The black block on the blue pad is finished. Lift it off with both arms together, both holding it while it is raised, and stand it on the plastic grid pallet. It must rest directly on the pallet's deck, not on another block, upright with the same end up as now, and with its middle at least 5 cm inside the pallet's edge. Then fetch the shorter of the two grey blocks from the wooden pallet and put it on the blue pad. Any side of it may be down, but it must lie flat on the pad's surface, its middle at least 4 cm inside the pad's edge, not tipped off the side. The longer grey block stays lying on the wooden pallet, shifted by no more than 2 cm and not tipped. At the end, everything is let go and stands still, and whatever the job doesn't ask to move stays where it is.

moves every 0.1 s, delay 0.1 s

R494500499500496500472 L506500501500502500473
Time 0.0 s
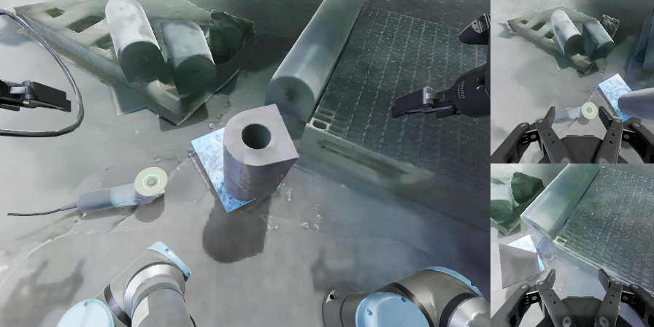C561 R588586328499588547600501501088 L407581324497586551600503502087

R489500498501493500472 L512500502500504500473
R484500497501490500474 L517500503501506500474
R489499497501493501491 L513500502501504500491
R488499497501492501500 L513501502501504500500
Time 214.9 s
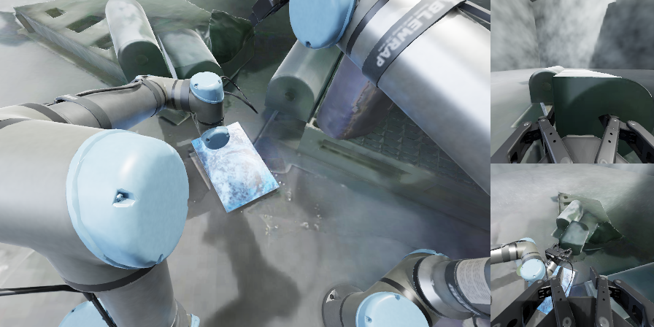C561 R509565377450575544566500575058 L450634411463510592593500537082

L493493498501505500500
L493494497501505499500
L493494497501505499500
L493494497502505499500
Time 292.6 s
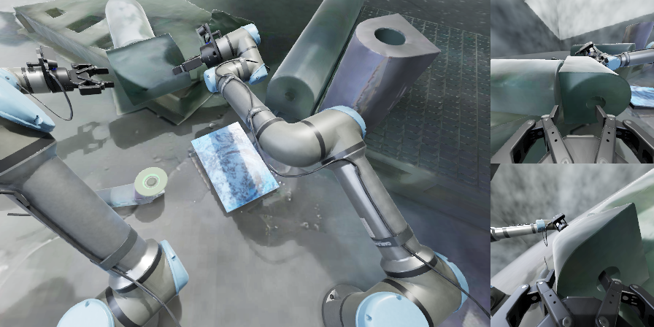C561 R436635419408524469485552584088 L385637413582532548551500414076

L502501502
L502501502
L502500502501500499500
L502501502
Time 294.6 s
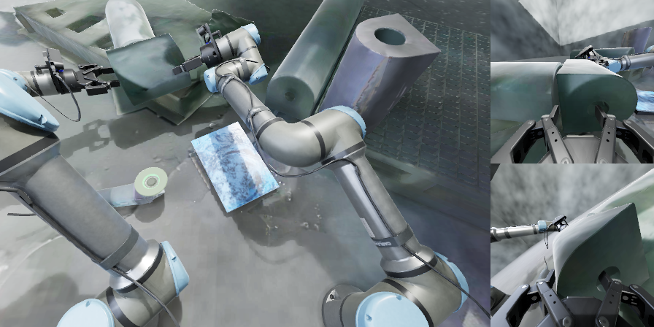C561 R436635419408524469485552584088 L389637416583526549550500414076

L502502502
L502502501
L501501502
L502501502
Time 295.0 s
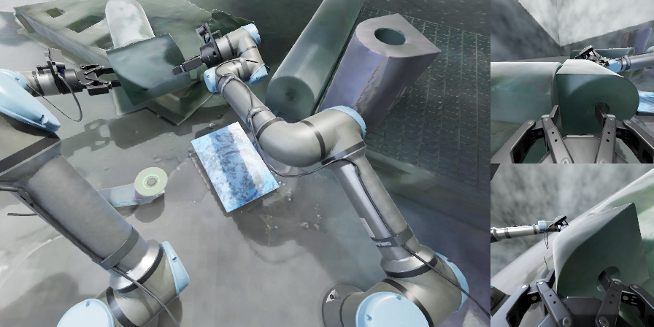C561 R436635419408524469485552584088 L390637416584525549550500414076

L502501502
L502501502
L502502502
L502502502
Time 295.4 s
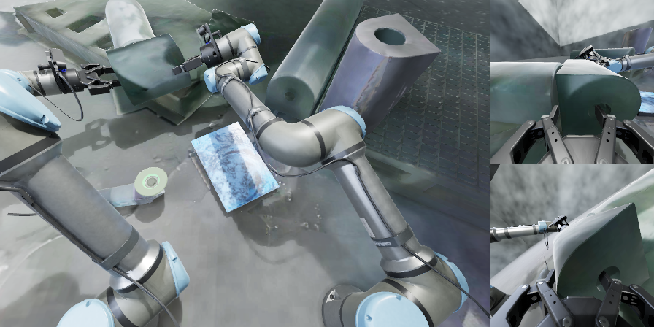C561 R436635419408524469485552584088 L391637417584525549550500414076

L502502501
L501501501
L502502501
L502501502
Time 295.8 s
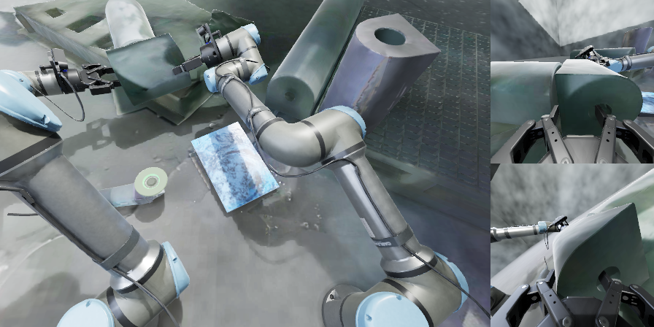C561 R436635419408524469485552584088 L391638417584525549550500414076

L502501502
L502501502
L502502502
L502502502
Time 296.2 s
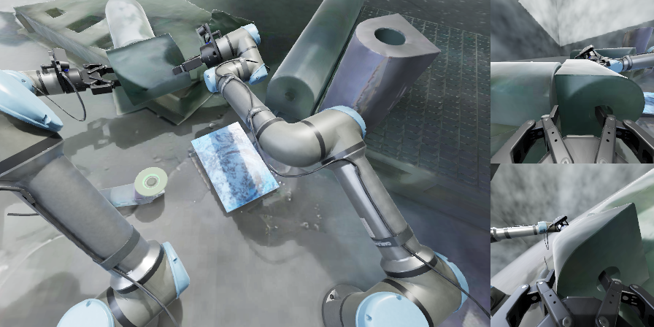C561 R436635419408524469485552584088 L392638417584525549550500414076

L502502502
L501502501
L502502501
L502502501
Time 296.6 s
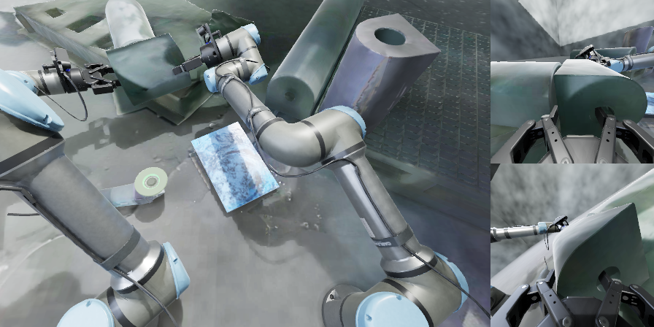C561 R436635419408524469485552584088 L393638418584525549550500414076

L502502502
L502501502
L502501502
L502501502
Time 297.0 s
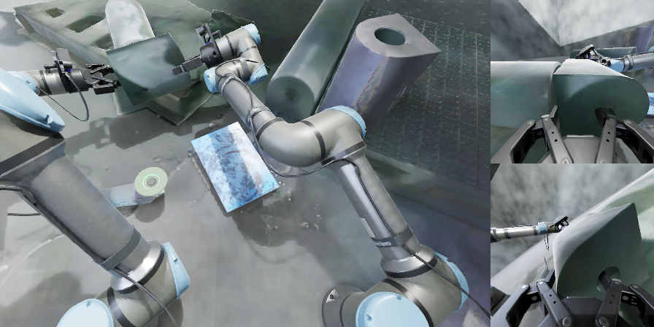C561 R436635419408524469485552584088 L394638418584525549550500414076

L502502502
L502502502
L502502501
L502501501
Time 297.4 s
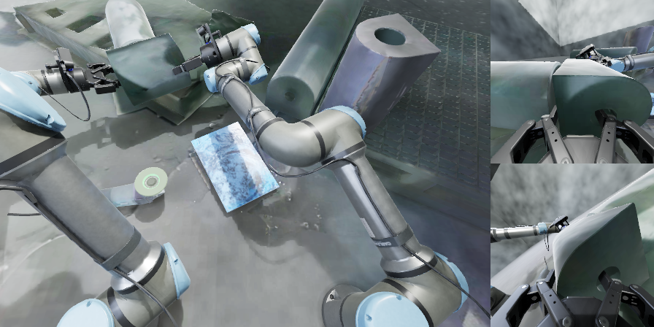C561 R436635419408524469485552584088 L394638419584525549550500414076

L502502502
L502501502
L502501502
L502502502
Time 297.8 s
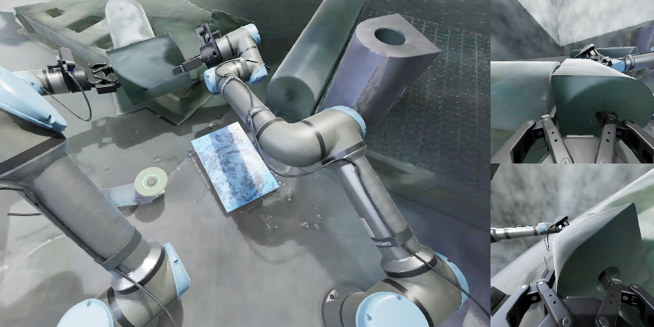C561 R436635419408524469485552584088 L395639419584525549550500414076

L502501502
L501502501
hold
hold
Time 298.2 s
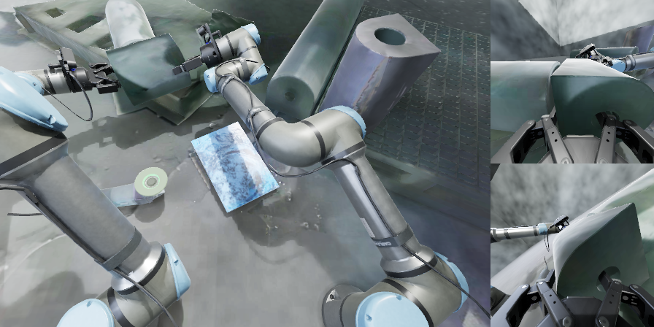C561 R436635419408524469485552584088 L396639419584525549550500414076

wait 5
L499500501501500500460
L499500502501500500460
L498500502500500500460
L499499502500500500460
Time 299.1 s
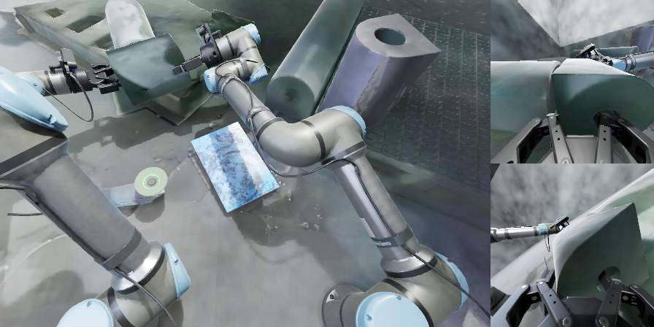C561 R436635419408524469485552584088 L396639420584524549550500414062

L499499501500500500460
L500500500500500500460
hold
L500500499
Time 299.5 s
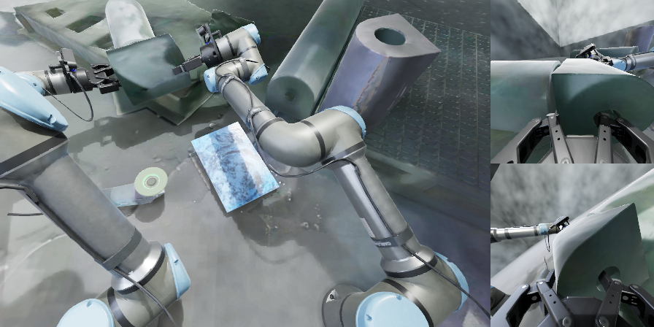C561 R436635419408524469485552584088 L395639420584524549550500414062

L501497494
L501497494
L501497495
L500498500
L499498501
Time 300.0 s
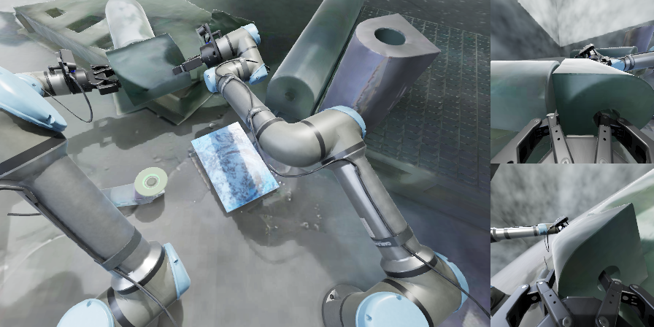C561 R436635419408524469485552584088 L396639419584524549550500414062

L499498502
L499497503
L499497503
L500497501
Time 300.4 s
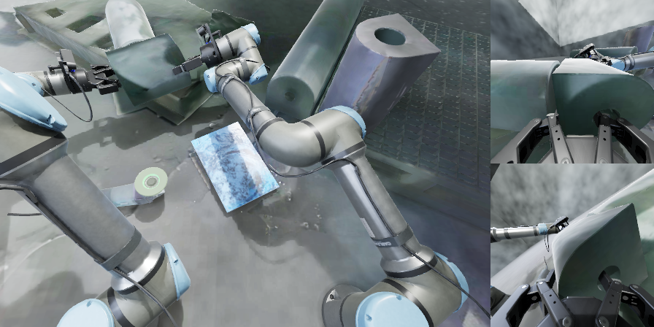C561 R436635420408524469485552584088 L395639419584525549550500414062

L500497500
L500497499
L500497499
L500497499
L500497499
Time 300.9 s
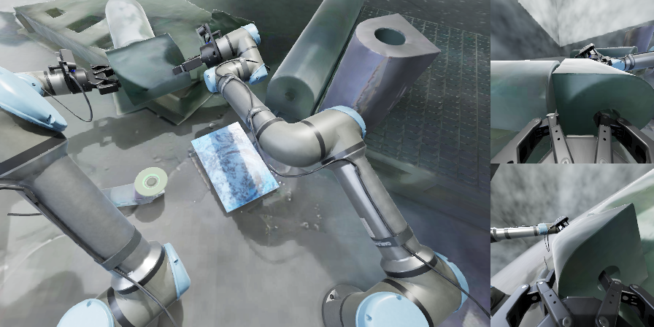C561 R436635420408524469485552584088 L395639419584525549550500414062

L500497499
R500500500 L500497499
R500499500 L500497499
R500497500 L500497499
R500496500 L500497499
R499494501 L500497499
R499492501 L500497499
R499492501 L500497500
R500496500 L499496500
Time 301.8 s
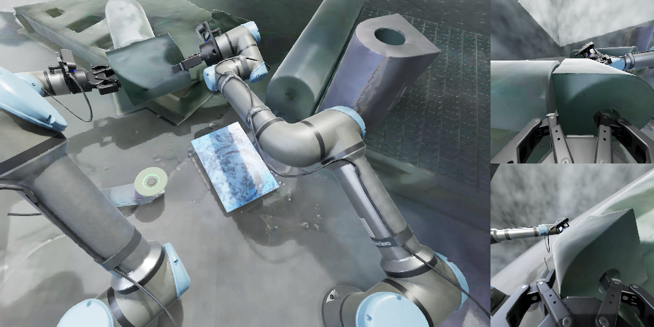C561 R435633420408524469486552584088 L395639419584525549550500414062

R499495500 L499496500
R499496499 L499496500
R499494499 L499495501
R499496499 L499495501
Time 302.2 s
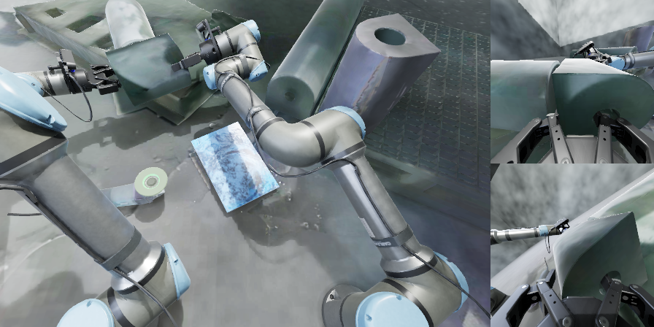C561 R435632420408524469486553584088 L395639419584525549550500413062

R499493499 L499494501
R499492498 L499494501
R499493498 L499493501
R500492498 L499493502
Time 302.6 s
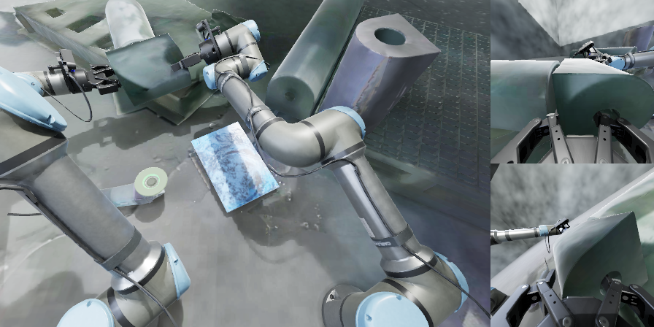C561 R435632420408524469486553584088 L395639419584525548550499413062

R500492499 L499492502
R500493499 L499492501
R499493499 L499492501
R499492499 L499491501
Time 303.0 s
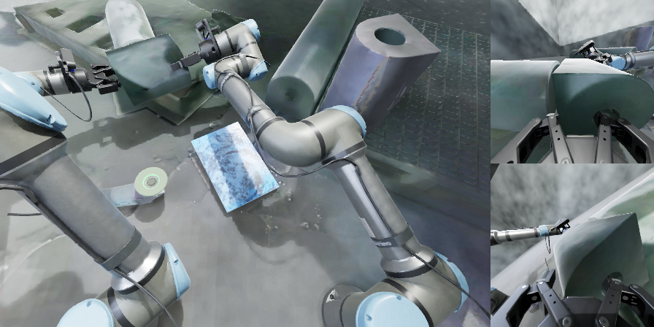C561 R435631420408524469486553584088 L395639419584525548550499413062

R500490499 L499489501
R500489498 L499488501
R500488498 L499487500
R501486497 L500487500
R501485497 L500488500
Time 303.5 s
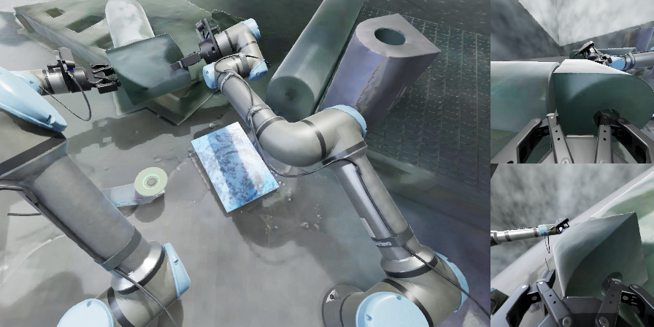C561 R435631420408524469486554583088 L396638418584525548550499413062

R501484497 L500489500
R500484498 L500490500
R500484498502499502500 L500490500
R500485498 L499491500
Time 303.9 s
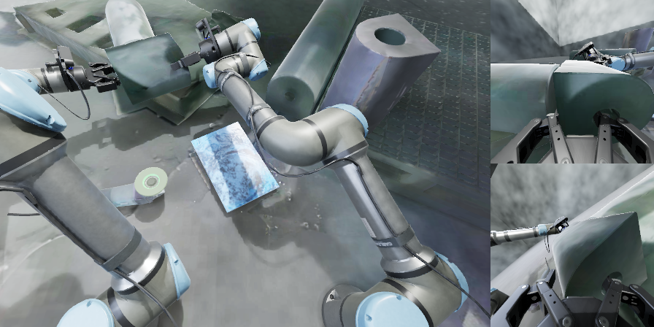C561 R435631419408525469487554583088 L396637418584525548550499413062

R500485498 L499492500
R500485498 L499493501
R500486498 L500493501
R500486498 L500493501
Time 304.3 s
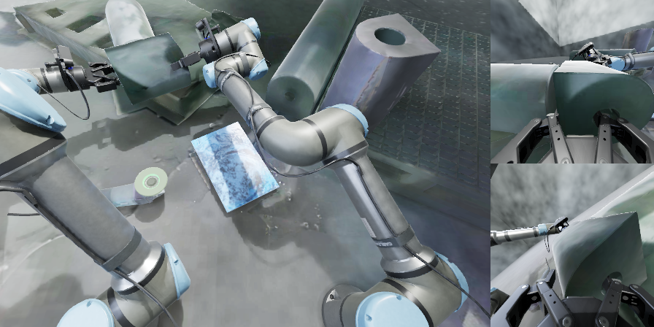C561 R435631419408525469486554583088 L396637418584525548550499413062

R500485498 L499493501
R500485498 L499492501
R500485498 L499492501
R500484498 L499491501
R500482497 L500490501
R501479496 L500488500
R501477495 L500487500
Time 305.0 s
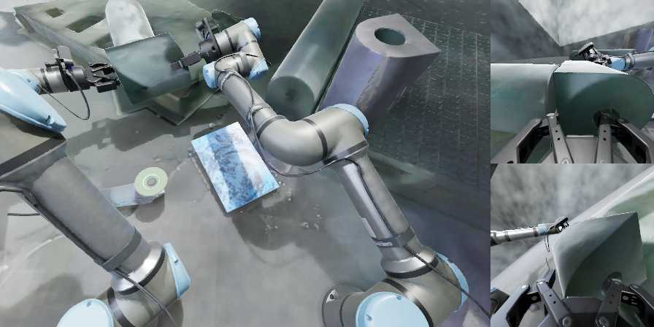C561 R436630419408525469486554583088 L396636418584525548550499413062

R500475494 L500487499
R500474493 L499486498
R499474491 L499486496
R498474489 L498487495
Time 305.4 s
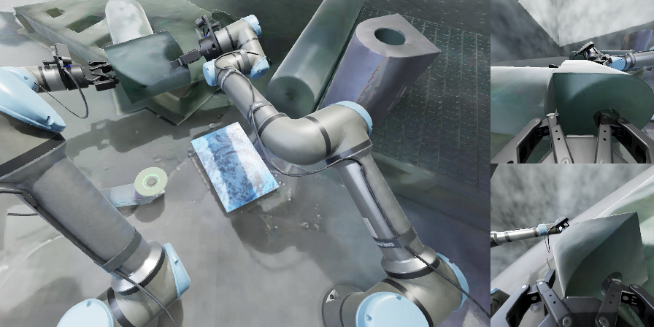C561 R436627417408525469487554583088 L396634417584525548550499413062

R497477489 L497488494
R496479488 L496489494
R496481488 L496491493
R496483488502500502500 L496492493
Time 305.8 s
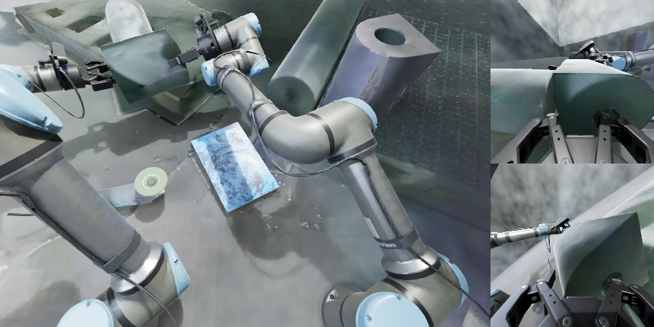C561 R435625415408525469487554583088 L395632414584525548550499413062

R495484488 L496493493501501500490
R495484489 L495493493
R495485489 L495494493
R495486489 L496496493
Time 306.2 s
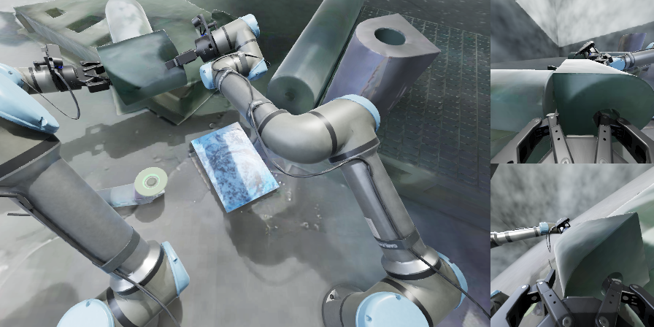C561 R434624412408525470487554583088 L393632412585524547549499413062

R495486489 L496495493
R495485489502500502500 L496493493
R495485488 L496494492
R495485488 L496494492
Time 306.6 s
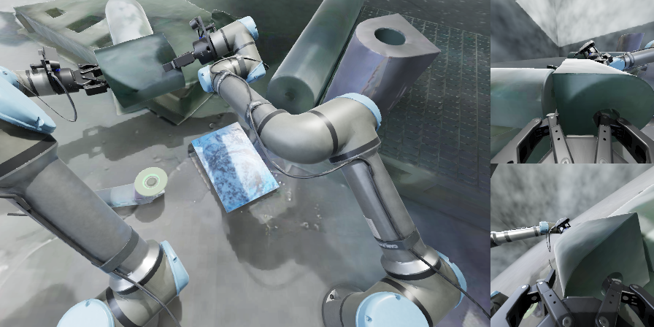C561 R432624409408525470487554583088 L392632409585525547549499413062

R495485488 L495494493
R495485488 L495493493
R496485488502500502500 L496494493
R496485488 L496494493
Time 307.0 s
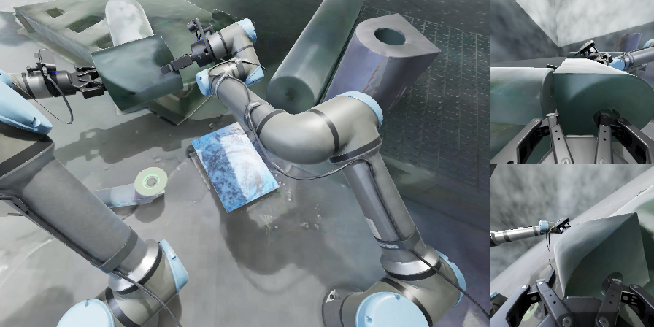C561 R431624406408525470488554583088 L391632406585525547549499413062

R495485489 L496494493501501500490
R495485488 L495494493
R495485488 L495494493
R496487489 L496496493
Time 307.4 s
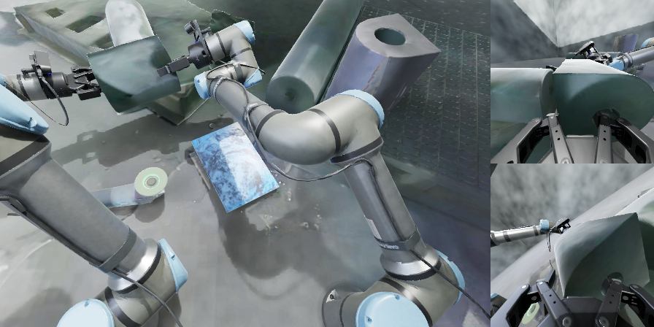C561 R429624403408525471488554584088 L389632404585524546548499412062

R495486489502500502500 L496495493
R495485488 L496494492
R496485488 L496495492
R496485488501500502500 L496495493
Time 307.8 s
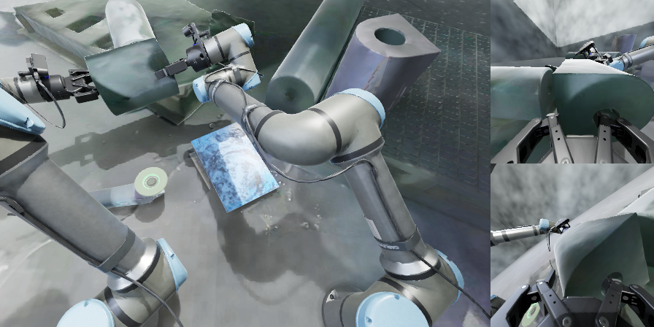C561 R428624400407525472489554584088 L388632401585524546548499412062

R497485491 L497495496
R498485491 L497494496501501501490
R498486491 L498494496
R498486491 L498494495
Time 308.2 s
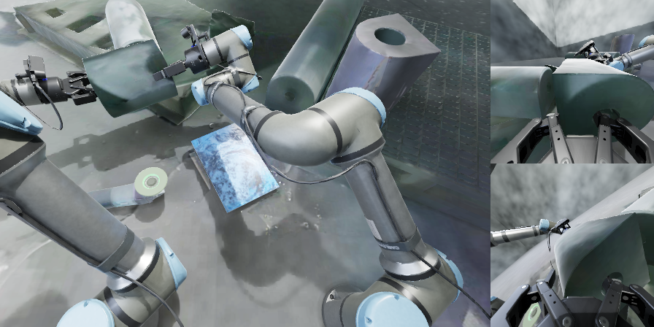C561 R427624398407524472489554583088 L387632399586524545547500412062

R498487493502500501500 L498496496
R498486492 L498495496
R498486492 L499495496
R498486493502500502500 L499495497
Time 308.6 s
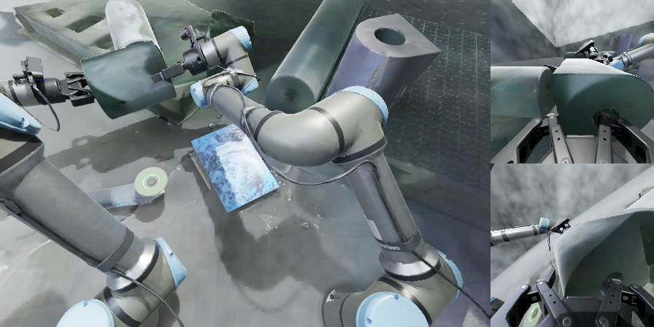C561 R426624396407525473490554584088 L386632397586524545547500411062

R498486493502500502500 L499495497
R498486493 L499495497500501500490
R499486493 L499494498
R499486493 L498494498
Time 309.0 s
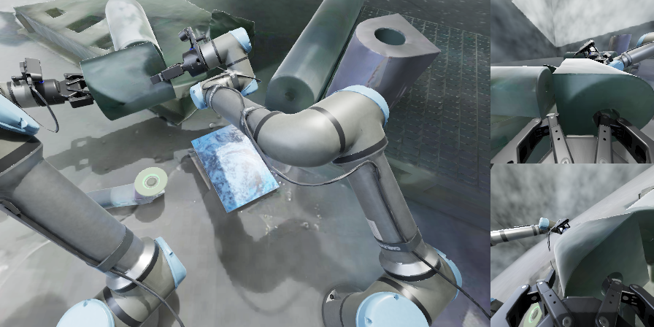C561 R426624395407525473490554584088 L386632396586524545546500411062

R499487494 L499496498
R498487495 L499496498
R499487495502500502500 L499496499
R499487494 L499496498
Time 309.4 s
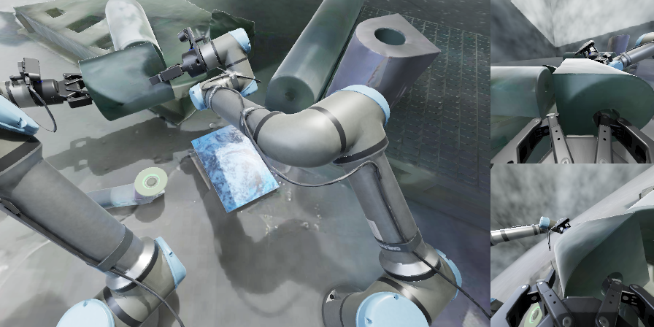C561 R426624394407525473490554584088 L386632396586524544546500411062

R499487494 L499495498
R499486494 L499495498
R499486494 L499494499
R499486494502500502500 L499495499
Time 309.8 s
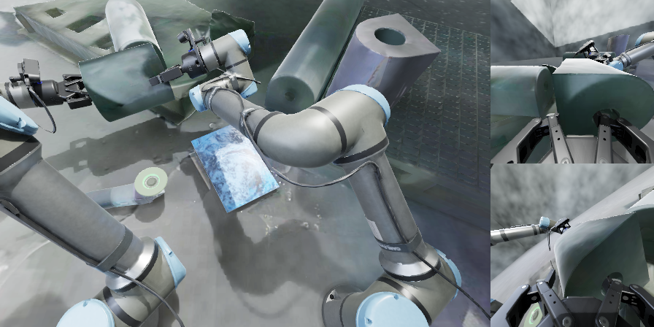C561 R426624393407525474491554584088 L386632395586524544545499411062

R499486494 L499494499501501500490
R499486494 L499494499
R499486495 L499495499
R499487497 L500497499
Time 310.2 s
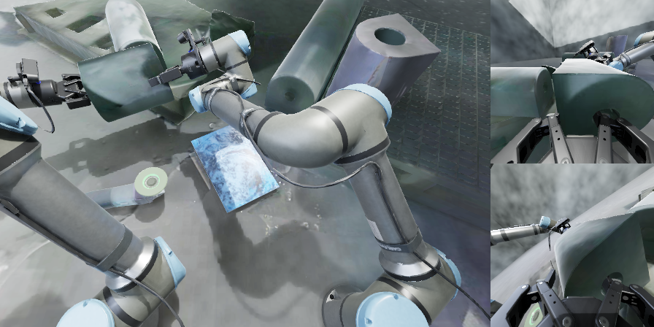C561 R425624392407525474491553584088 L385632394587524543545500411062

R499487497 L500497500
R499487497 L500497500
R499487497 L500497500
R499487497 L500497500
R500487497 L500497500
R500487498 L500497500
R499487496 L500497499
R499487495502500502500 L500497499
R499487493 L500497497
R499487491501501502500 L500496496
R499486489 L499496495500501500490
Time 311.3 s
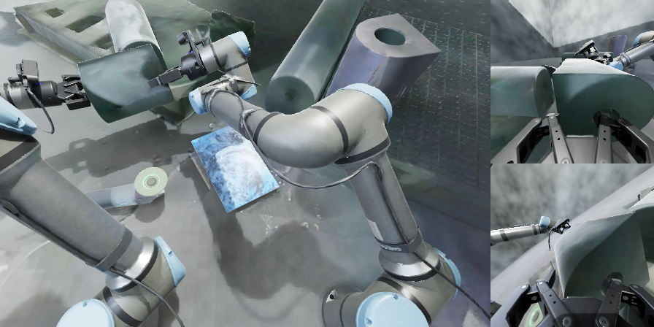C561 R425624391406525475492554584088 L385632393587524543544500410062

R499486487502501502500 L499495494
R499487485502501502500 L499495494500502501490
R499488484502502501500 L500496493500503501490
R499486483502503502500 L500495492501503501490
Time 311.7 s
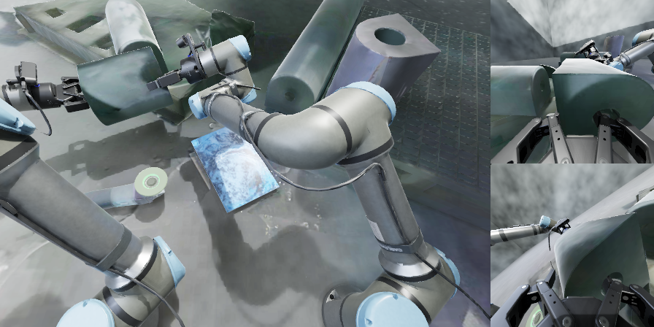C561 R425624387406525478494554584088 L385632391588525541542500409062

R500486482502503502500 L501495491501503500490
R501487482502503502500 L502497491500504500490
R501487482502503501500 L502496492500504500490
R502487483502504501500 L503497493500504500490
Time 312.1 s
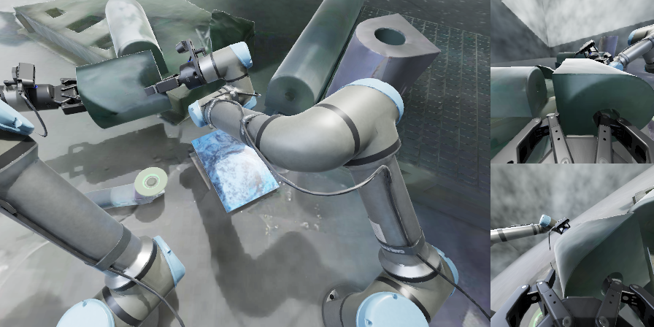C561 R425624382405525482498553584088 L385632388590525536537500407062

R503487484501504502500 L505497493500504500490
R503487484501504502500 L505496494500505500490
R503487484502504502500 L505496495500505500490
R504487485502504502500 L506496495500505500490
